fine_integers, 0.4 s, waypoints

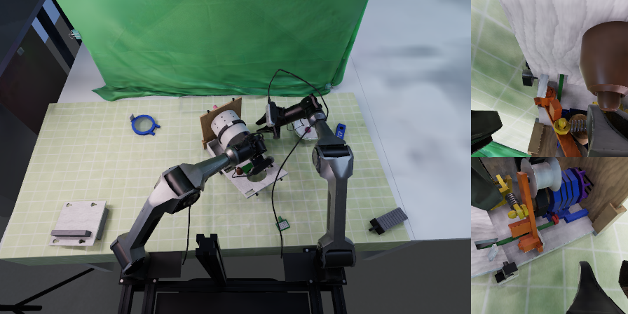R 498 -105 57, 7 76 -65, 98 7 19, 28. L 385 -39 54, 44 13 -89, -55 82 -15, 6. Camera -136 -10 934, 49 0 -87, 1 -100 0
49771,-10468,5674,-16152,-18911,-9336,2835,38513,-3897,5421,-8256,25301,-140,629

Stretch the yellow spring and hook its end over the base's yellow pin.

49774,-10476,5664,-16156,-18916,-9333,2722,38166,-3215,5495,-8303,25240,-133,0
